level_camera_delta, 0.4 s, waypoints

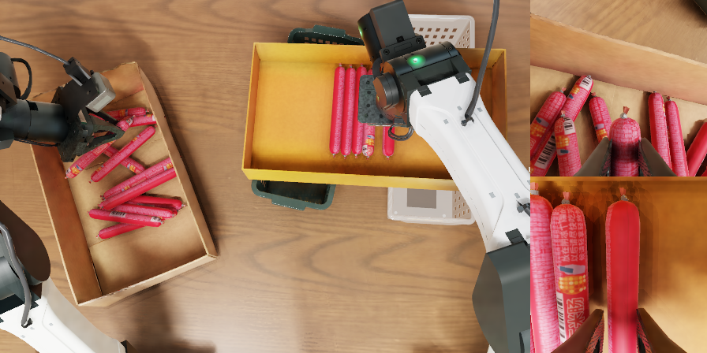R 122 762 272, 3 98 22, 100 -1 -7, 21. L -312 774 254, 63 77 13, 50 -27 -82, 16. Camera 875, -9 97 22, 100 9 0

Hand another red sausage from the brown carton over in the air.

R496476501506501502499 L526424508495486494493
